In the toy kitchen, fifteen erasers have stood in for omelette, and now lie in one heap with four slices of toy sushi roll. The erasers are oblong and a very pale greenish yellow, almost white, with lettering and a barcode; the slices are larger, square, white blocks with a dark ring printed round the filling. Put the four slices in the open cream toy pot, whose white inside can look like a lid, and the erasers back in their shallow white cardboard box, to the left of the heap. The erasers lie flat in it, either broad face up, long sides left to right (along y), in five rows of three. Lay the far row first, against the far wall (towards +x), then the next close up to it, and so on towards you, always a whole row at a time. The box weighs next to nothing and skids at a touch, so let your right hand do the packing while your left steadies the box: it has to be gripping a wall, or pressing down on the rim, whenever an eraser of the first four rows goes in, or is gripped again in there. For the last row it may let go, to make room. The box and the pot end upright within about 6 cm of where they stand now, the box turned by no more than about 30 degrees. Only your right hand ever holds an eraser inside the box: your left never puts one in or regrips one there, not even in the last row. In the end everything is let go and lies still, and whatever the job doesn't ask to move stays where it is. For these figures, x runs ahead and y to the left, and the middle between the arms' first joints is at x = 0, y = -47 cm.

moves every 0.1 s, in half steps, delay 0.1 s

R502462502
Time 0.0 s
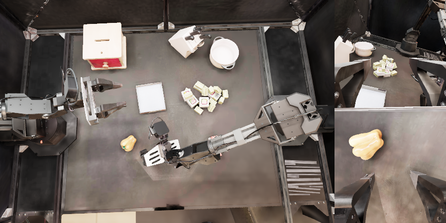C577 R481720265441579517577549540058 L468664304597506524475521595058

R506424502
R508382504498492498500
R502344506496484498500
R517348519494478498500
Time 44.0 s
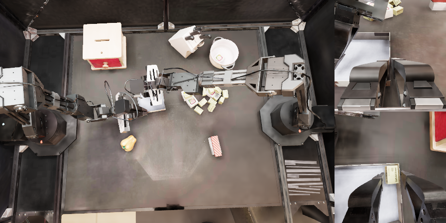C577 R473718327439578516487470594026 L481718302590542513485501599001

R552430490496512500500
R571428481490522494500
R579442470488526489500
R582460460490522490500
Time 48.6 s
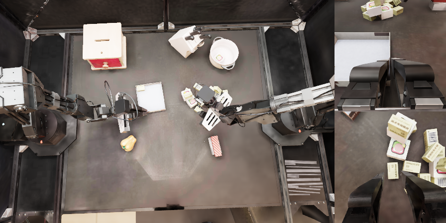C577 R534716304457586528560504580026 L481718302590542513485501599001

R496508500500500498500
R496510500
R496508500500500498500
R494506500
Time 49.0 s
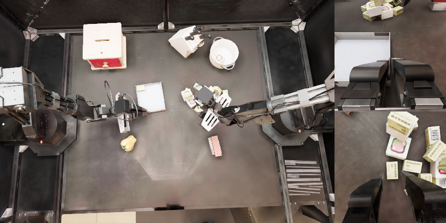C577 R534718304459587528560502580026 L481718302590542513485501599001

R492506500500500498500
R492502500
R490496500
R490492500
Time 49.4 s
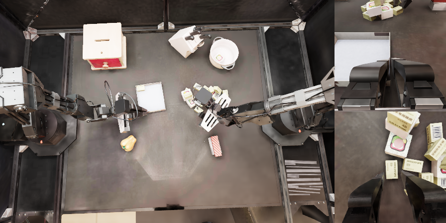C577 R535720303461587528560501580026 L481718302590542513485501599001

R490492500
R490492500
R490492500
R490492500
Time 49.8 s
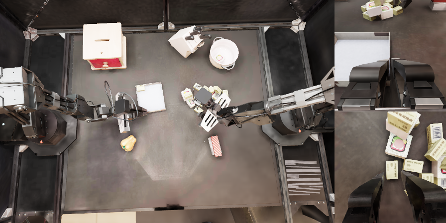C577 R534720303461587528560501580026 L481718302590542513485501599001

R494496500
R496498502
R498498500
hold
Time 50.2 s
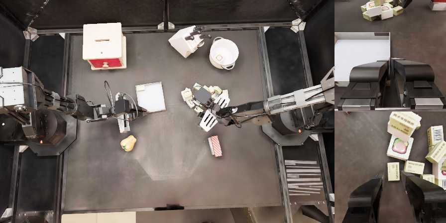C577 R533719303460587528560501580026 L481718302590542513485501599001

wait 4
R500504500
R502508500500500498500
R500512500
R502516500500500494500
R500512500
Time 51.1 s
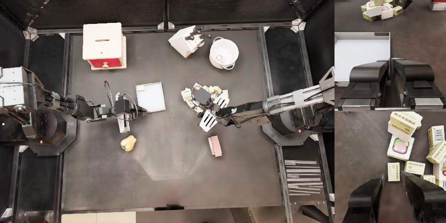C577 R533720303461587529559501580026 L481718302590542513485501599001

R500506500
R502504500
R502504502
hold
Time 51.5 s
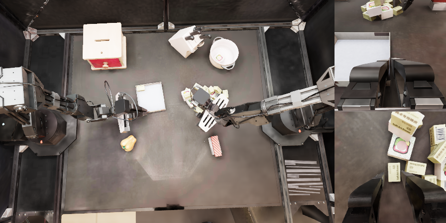C577 R533721303462588529560500580026 L481718302590542513485501599001

hold
hold
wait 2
R500500500500500500484
R500500500500500500484
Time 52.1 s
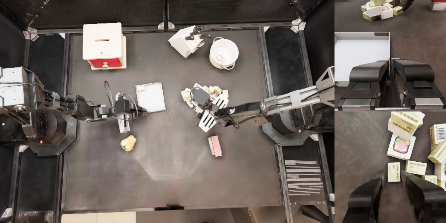C577 R533721303462588529560500580023 L481718302590542513485501599001

R500500498500500500491
R500500500500500500491
R502500500500502500492
hold
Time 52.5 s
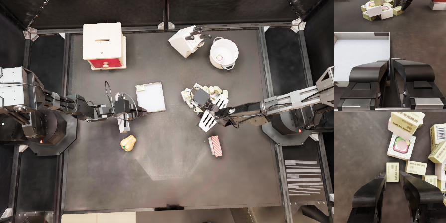C577 R533721303462588529560500580019 L481718302590542513485501599001

hold
R500470500500500510490
R500440500497500520490
R492410504502486510490
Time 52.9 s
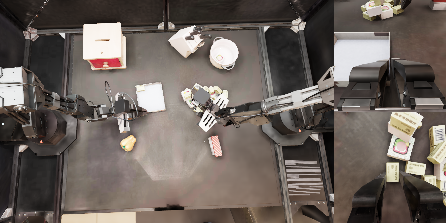C577 R533719303459587529560502580019 L481718302590542513485501599001

R486398507506474496490
R463418520506474490490
R443440527504476492490
R445462526504482496490
